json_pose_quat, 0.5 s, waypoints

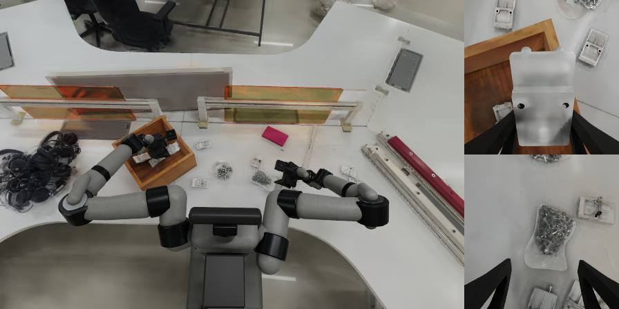R 320 -238 146, 22 59 -77, 96 -26 8, 61. L 399 283 216, 17 -37 -91, -93 -38 -2, 45. Camera -163 -9 1229, 48 -1 -88, 2 -100 2
{"right": {"position": [0.320, -0.238, 0.146], "rotation": [0.174, -0.739, -0.584, -0.289], "gripper": 0.061}, "left": {"position": [0.399, 0.283, 0.216], "rotation": [0.107, 0.810, -0.548, 0.180], "gripper": 0.045}}

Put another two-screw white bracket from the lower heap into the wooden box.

{"right": {"position": [0.296, -0.315, 0.090], "rotation": [0.040, -0.865, -0.497, -0.060], "gripper": 0.062}, "left": {"position": [0.408, 0.408, 0.194], "rotation": [-0.012, 0.901, -0.434, -0.027], "gripper": 0.000}}
